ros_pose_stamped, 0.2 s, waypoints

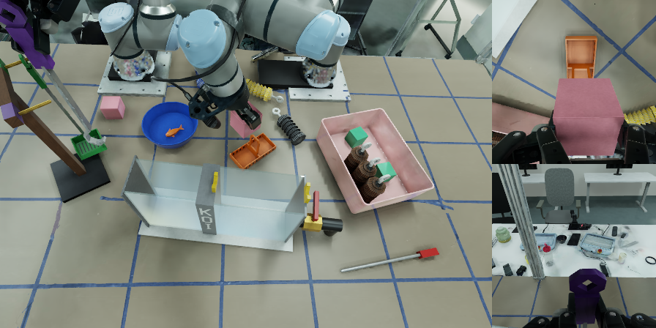R 570 -242 563, 84 4 -55, 5 -100 1, 23. L 414 50 239, -23 30 -93, -79 -62 -1, 58. Camera 874 6 796, -50 7 -87, 2 100 7
right_pose: {position: {x: 0.5700, y: -0.2424, z: 0.5629}, orientation: {x: -0.879, y: -0.022, z: -0.477, w: 0.009}}
right_gripper: {position: 0.0225}
left_pose: {position: {x: 0.4139, y: 0.0504, z: 0.2385}, orientation: {x: -0.884, y: 0.428, z: 0.169, w: 0.085}}
left_gripper: {position: 0.0582}

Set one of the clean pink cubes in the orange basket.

right_pose: {position: {x: 0.5699, y: -0.2425, z: 0.5630}, orientation: {x: -0.879, y: -0.022, z: -0.477, w: 0.008}}
right_gripper: {position: 0.0002}
left_pose: {position: {x: 0.4125, y: 0.0511, z: 0.1245}, orientation: {x: -0.884, y: 0.428, z: 0.170, w: 0.085}}
left_gripper: {position: 0.0179}
